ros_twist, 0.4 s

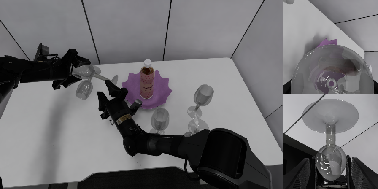R 397 112 218, 88 46 9, -23 60 -77, 51. L 458 190 259, 56 -58 -59, 21 -59 78, 68. Camera 28 8 702, 57 -4 -82, -7 -100 0

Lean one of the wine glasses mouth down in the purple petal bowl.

right_twist: {linear: {x: 0.021, y: 0.010, z: -0.002}, angular: {x: -0.01, y: -0.01, z: 0.01}}
right_gripper: {position: 0.050}
left_twist: {linear: {x: 0.000, y: 0.000, z: 0.000}, angular: {x: 0.00, y: 0.00, z: 0.00}}
left_gripper: {position: 0.027}
